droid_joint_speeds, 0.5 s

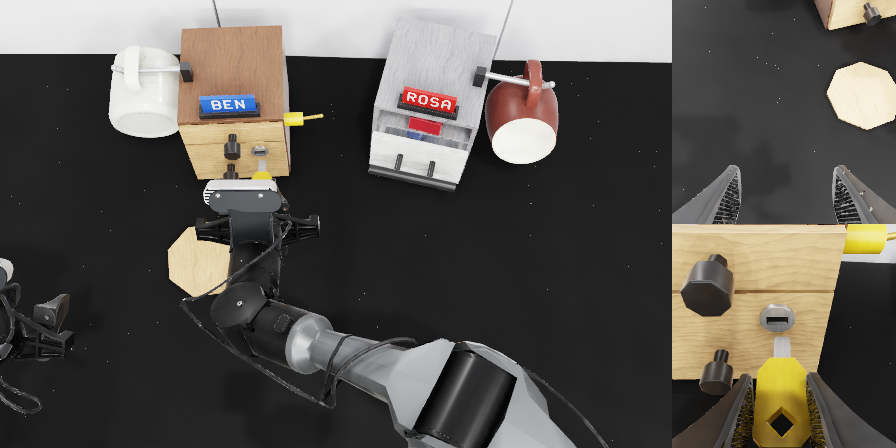R joints 59 131 -94 98 -53 -68, 420 73 82, 91 1 -43, 1 -100 1, 26. L joints 9 50 -41 -19 47 30, 248 292 184, 64 -13 -76, -22 -98 -1, 49. Camera 22 -14 884, 40 -1 -92, -2 -100 0

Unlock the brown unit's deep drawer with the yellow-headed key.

[-0.02, 0.01, -0.02, -0.02, 0.03, 0.00, 0.80, 0.00, 0.00, 0.00, 0.00, 0.00, 0.00, 0.52]
